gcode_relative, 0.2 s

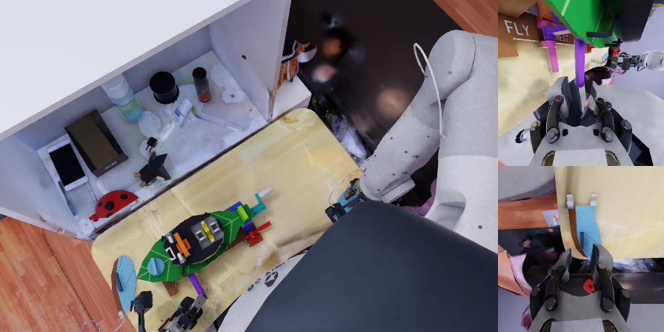R 164 -345 46, 1 3 -100, 100 -5 0, 33. L 189 149 88, 30 -80 -51, -3 -54 84, 37. Camera 131 39 1150, 25 -17 -95, -57 -82 0

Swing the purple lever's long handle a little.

T1 G91 G1 X0.0 Y0.0 Z0.0 A0.0 B0.0 C0.0 S34.2
T2 G91 G1 X2.0 Y-4.5 Z-3.0 A0.0 B0.0 C0.0 S37.5
